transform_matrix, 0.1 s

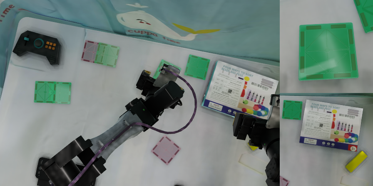R 279 -271 303, 47 0 -89, 3 -100 2, 93. L 362 -24 42, 61 -15 -78, -26 -97 -2, 92. Camera 220 32 1087, 9 1 -100, 20 -98 1
right matrix: 0.885 0.029 0.465 0.279 0.034 -0.999 -0.001 -0.271 0.465 0.017 -0.885 0.303; gripper: 0.093
left matrix: 0.751 -0.259 0.607 0.362 -0.214 -0.966 -0.147 -0.024 0.624 -0.019 -0.781 0.042; gripper: 0.092

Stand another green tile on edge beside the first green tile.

right matrix: 0.885 0.029 0.466 0.279 0.034 -0.999 -0.001 -0.271 0.465 0.017 -0.885 0.303
left matrix: 0.749 -0.261 0.610 0.365 -0.213 -0.965 -0.151 -0.027 0.628 -0.016 -0.778 0.037; gripper: 0.093
